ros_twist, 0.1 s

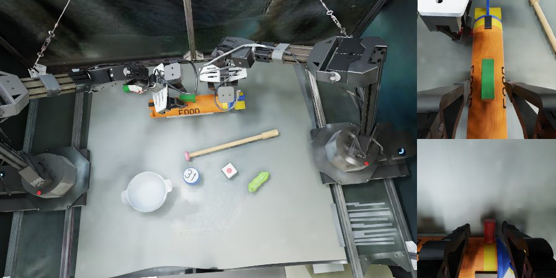R 275 -91 41, 1 2 -100, 0 -100 -2, 44. L 220 40 90, 1 -69 -73, -100 -2 0, 45. Camera -181 -17 835, 32 -1 -95, -9 -100 -1

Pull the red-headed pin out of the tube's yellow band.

right_twist: {linear: {x: 0.000, y: -0.009, z: -0.003}, angular: {x: 0.00, y: 0.00, z: 0.00}}
right_gripper: {position: 0.044}
left_twist: {linear: {x: 0.000, y: 0.000, z: 0.000}, angular: {x: 0.00, y: 0.00, z: 0.00}}
left_gripper: {position: 0.046}
